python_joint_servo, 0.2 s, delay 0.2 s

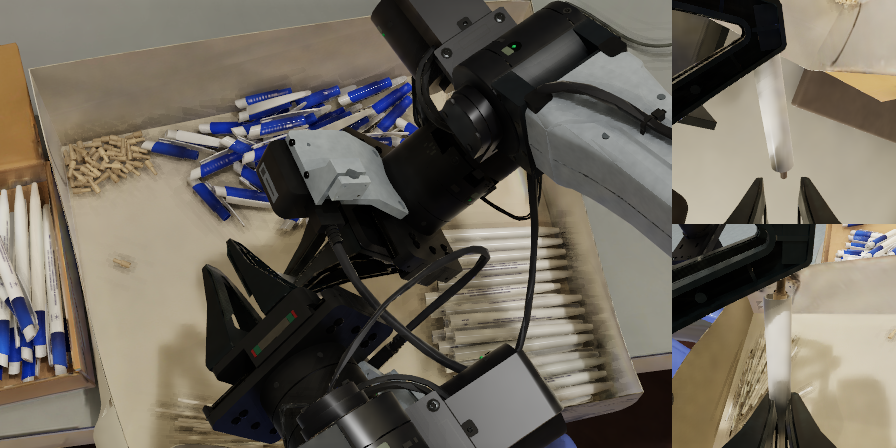R joints 24 115 87 -57 -58 -68, 302 -43 143, -29 80 -53, 95 20 -23, 8. L joints -69 123 106 -71 -70 69, 300 -1 202, 88 33 -34, -45 81 -38, 19. Camera 122 -28 856, 29 -6 -96, -20 -98 0
right.servo_j([0.411, 2.001, 1.525, -0.989, -1.014, -1.178])
right.gripper.move(0.008)
left.servo_j([-1.199, 2.147, 1.849, -1.236, -1.224, 1.198])
left.gripper.move(0.019)

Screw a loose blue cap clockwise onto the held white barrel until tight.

right.servo_j([0.252, 1.808, 1.265, -0.976, -1.012, -1.223])
right.gripper.move(0.000)
left.servo_j([-1.159, 2.175, 2.116, -1.420, -0.956, 1.074])
